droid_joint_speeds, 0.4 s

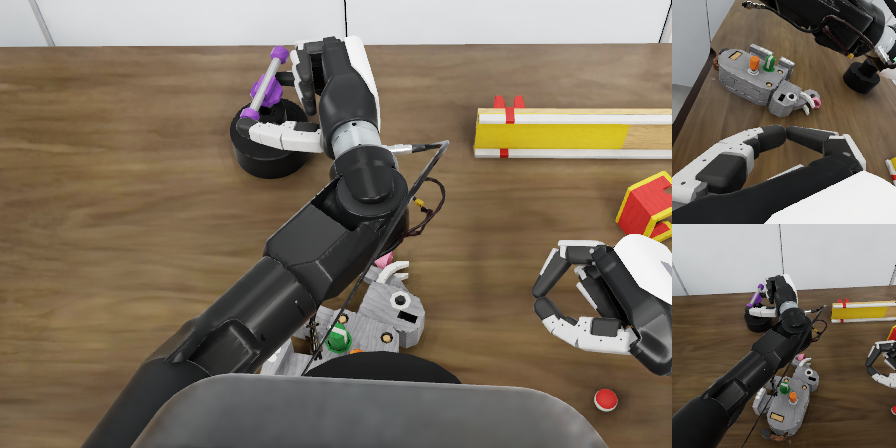R joints -40 -62 90 -33 26 12 -54, 365 -145 118, 16 88 -46, 96 -4 27, 0, tips -5 135 174, -4 152 173, -14 122 115, -33 124 111, -52 127 109. L joints -45 -6 -36 41 136 -6 -54, 618 117 110, 29 91 -29, 93 -34 -16, 67, tips 9 97 185, 8 183 179, 17 123 114, 36 124 110, 55 127 108. Camera -5 -6 864, 52 5 -85, 0 -100 -6

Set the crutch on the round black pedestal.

[0.00, 0.00, 0.00, 0.00, 0.00, 0.00, 0.00, 1.00, 0.000, 0.000, 0.000, 0.000, 0.000, 0.000, 0.000, 0.000, 0.000, 0.000, 0.000, 0.000, 0.000, 0.000, 0.000, 0.00, -0.01, 0.00, 0.03, 0.00, 0.02, 0.01, 0.53, 0.000, 0.000, 0.000, 0.000, 0.000, 0.000, 0.000, 0.000, 0.000, 0.000, 0.000, 0.000, 0.000, 0.000, 0.000]
